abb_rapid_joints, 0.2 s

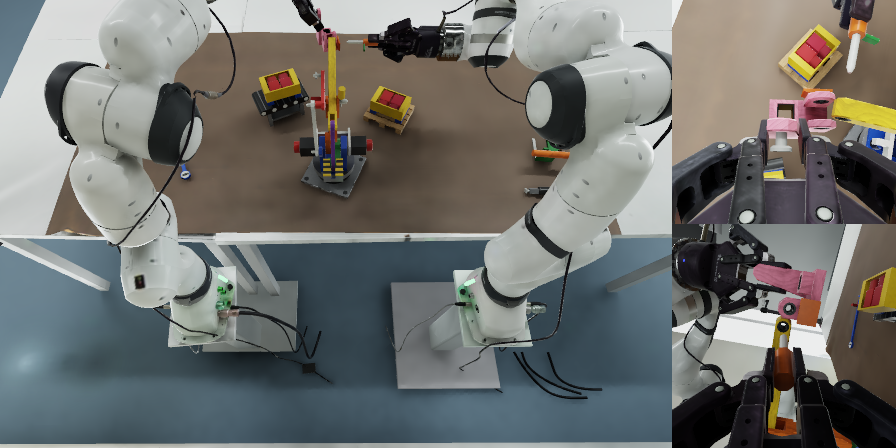R joints 15 9 -8 -121 98 94 -51, 538 -67 295, -1 100 5, 17 5 -98, 17. L joints -81 10 59 -95 -37 112 66, 580 75 317, 8 -46 -89, -97 -25 4, 27. Camera -294 6 982, 42 2 -91, 1 -100 -2
T_ROB_R: MoveAbsJ [15.4,8.9,-8.0,-121.0,98.2,94.0,-51.5], vmax, fine, tool0;
T_ROB_R: g_MoveTo 16.6;
T_ROB_L: MoveAbsJ [-81.3,10.4,59.3,-94.9,-37.2,112.3,65.6], vmax, fine, tool0;
T_ROB_L: g_MoveTo 26.9;

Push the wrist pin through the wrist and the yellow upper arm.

T_ROB_R: g_MoveTo 0.3;
T_ROB_L: MoveAbsJ [-79.7,11.1,58.1,-94.1,-39.6,111.3,68.2], vmax, fine, tool0;
T_ROB_L: g_MoveTo 0.0;
